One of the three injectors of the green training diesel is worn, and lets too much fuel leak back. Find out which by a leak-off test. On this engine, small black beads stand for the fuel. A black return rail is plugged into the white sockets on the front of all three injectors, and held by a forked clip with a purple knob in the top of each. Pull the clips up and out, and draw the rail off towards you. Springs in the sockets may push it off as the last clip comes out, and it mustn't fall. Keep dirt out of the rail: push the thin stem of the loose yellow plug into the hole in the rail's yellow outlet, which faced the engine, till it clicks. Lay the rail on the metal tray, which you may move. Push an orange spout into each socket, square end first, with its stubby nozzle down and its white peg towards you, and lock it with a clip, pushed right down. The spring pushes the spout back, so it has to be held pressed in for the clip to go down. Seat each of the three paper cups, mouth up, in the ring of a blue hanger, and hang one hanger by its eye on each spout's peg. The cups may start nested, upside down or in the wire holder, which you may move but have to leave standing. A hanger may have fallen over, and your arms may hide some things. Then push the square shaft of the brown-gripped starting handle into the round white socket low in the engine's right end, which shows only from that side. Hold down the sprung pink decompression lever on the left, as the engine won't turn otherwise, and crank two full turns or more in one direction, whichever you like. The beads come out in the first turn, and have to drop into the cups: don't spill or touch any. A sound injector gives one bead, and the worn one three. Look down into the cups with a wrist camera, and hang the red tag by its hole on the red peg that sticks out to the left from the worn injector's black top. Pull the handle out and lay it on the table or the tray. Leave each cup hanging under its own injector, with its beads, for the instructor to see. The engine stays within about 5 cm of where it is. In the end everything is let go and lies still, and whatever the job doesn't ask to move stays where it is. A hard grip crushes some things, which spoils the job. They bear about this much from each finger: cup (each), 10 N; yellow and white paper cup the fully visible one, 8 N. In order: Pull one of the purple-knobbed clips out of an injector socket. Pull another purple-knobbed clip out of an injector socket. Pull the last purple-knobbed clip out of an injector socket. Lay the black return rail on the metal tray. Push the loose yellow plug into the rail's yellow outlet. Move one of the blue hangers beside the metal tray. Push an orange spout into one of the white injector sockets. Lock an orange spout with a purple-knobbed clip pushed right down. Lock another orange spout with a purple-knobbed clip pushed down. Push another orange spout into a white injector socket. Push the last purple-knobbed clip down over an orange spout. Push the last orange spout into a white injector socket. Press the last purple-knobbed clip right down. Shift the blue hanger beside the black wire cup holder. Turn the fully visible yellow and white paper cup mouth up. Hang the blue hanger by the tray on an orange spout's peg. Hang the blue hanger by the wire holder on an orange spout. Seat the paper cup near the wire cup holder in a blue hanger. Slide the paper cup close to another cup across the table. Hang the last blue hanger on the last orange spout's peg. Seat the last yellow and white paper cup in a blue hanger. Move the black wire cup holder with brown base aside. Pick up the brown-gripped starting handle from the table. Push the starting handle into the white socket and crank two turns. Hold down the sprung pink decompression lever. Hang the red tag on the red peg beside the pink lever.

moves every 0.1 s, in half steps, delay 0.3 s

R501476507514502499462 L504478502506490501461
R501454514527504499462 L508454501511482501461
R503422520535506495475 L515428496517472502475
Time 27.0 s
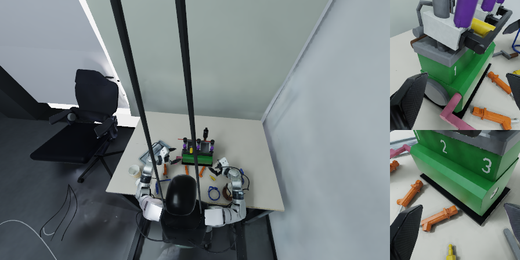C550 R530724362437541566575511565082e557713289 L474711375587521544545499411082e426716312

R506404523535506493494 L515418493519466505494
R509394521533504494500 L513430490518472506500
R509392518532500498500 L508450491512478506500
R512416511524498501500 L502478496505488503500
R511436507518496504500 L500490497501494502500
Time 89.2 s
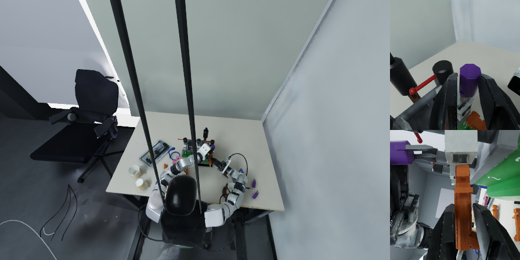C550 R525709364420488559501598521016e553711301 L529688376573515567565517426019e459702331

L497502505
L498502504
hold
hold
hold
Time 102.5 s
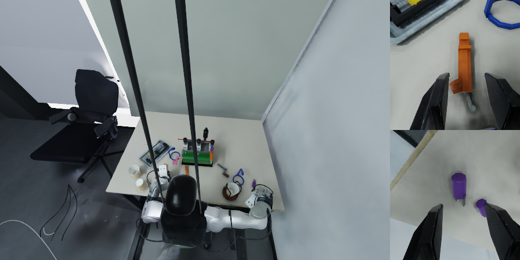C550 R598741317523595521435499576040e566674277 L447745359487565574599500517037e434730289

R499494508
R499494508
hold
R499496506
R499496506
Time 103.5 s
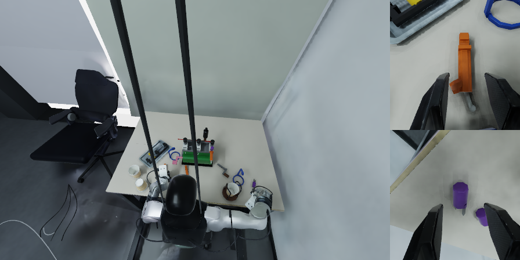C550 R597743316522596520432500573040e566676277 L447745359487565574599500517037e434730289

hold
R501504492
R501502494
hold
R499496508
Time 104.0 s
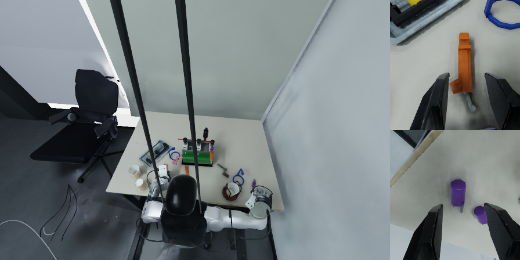C550 R597743317522595520431500573040e566676277 L447745359487565574599500517037e434730289

R499498506
hold
R499502496
R499502496
hold
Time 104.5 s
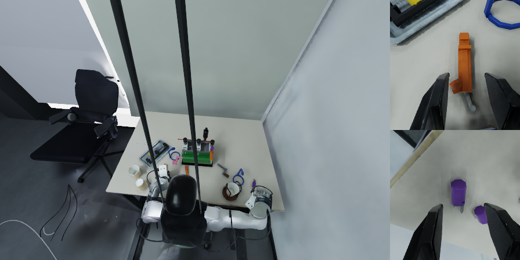C550 R597743317522595521431500573040e566675277 L447745359487565574599500517037e434730289

R499498506
R498498504
hold
R499502496
R499498506
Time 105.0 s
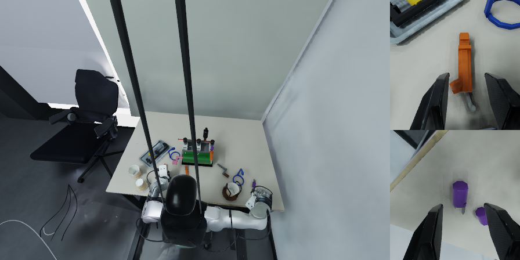C550 R597743316522595521431500573040e566675277 L447745359487565574598500517037e434730289

hold
hold
R502504493
R501502494
R500502497
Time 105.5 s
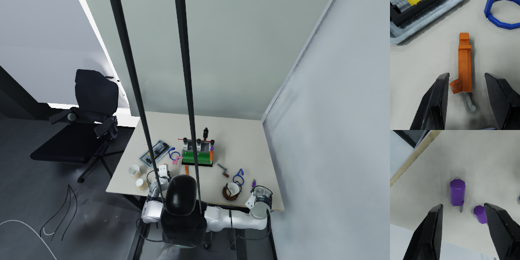C550 R597743317522595521431500573040e566675277 L447745359487565574598500517037e434730289

R502500499
hold
R508522501 L495516517
R513538513 L490530533
R514554504 L486540544
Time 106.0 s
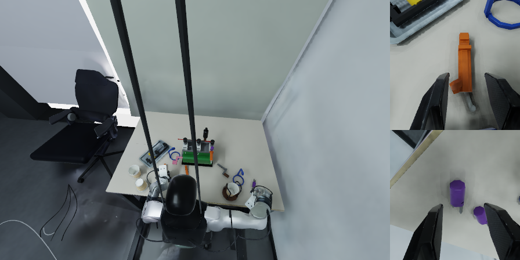C550 R597743316521596520431500573040e566677277 L447745359487565574598500517037e434730290

R520558487489500496500 L489540544
R516536488492500496500 L494526531
R508518491495500497500 L497512515
R505502493 L499500506
L500498503
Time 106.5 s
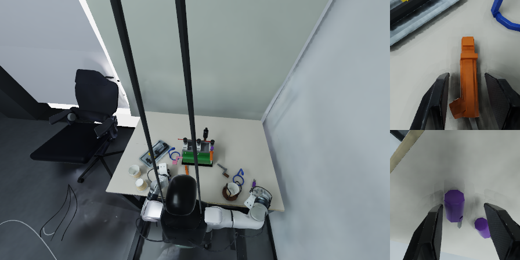C550 R598751320521595522432498573040e567686278 L445752366487566574598500517037e433730292

R498498501500498500460 L500496503502500499463
R498498501500498500460 L500496503502500499463
R498498501500498500474 L500498503502500499477
R498498501500498500481 L500498503502500499484
R498498501500498500482 L500498503500498500484
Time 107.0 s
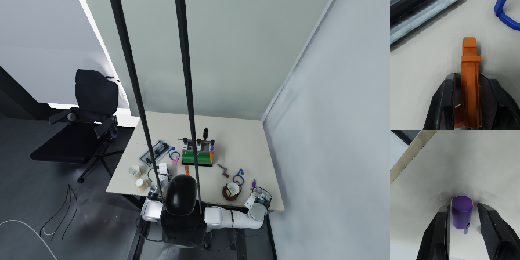C550 R599753319522595520432500573020e567688279 L445753366487566574598500517017e433729293

R500500500500500500482 L498500501500498500484
R501482502 L500484500
R501464502 L499466498
R496454501 L504452499
R494450505 L506448498
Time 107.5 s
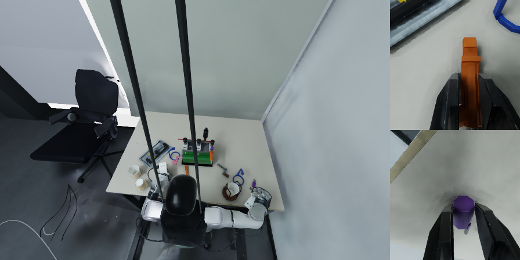C550 R599752319522595520431500572019e567687279 L445752367486566574598500518017e434729293

R493468508 L505468496
R495484509 L505486496
R495498507 L503498498
R497498505 L504498499
L506498501
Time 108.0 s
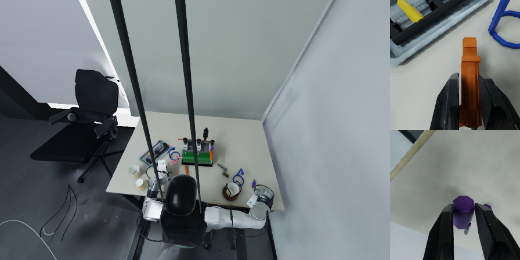C550 R600744318523595520431502572019e567681278 L444744367486565574598500518017e434729297

L506498501
L504498499
hold
hold
hold
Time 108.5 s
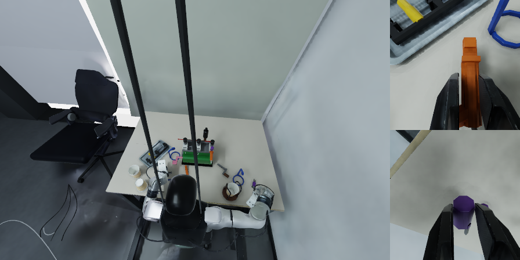C550 R599744319522595520431501572019e567681278 L445744367486566574598500518017e434729297

hold
R477478510499504508490 L506486511517506499490
R456456522498508517490 L511468520536514497490
R435436534497514525490 L520446528555522495490
R426430538498516530490 L528432532564528490490
R420432535499518534490 L541426523564538488490
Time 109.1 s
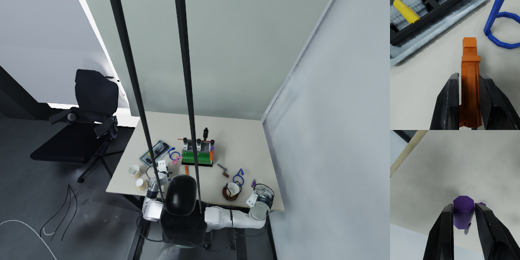C550 R597742320520596520432499574019e567680279 L446743368490562577599497516017e434729295

R421434532499520534490 L548424513563544486490
R417430537503524536490 L564436490549552481490
R411428545507526541490 L576442473538558477490
R403426549508530545490 L588458453520562474490
R399426552510532548490 L595468443506562469490
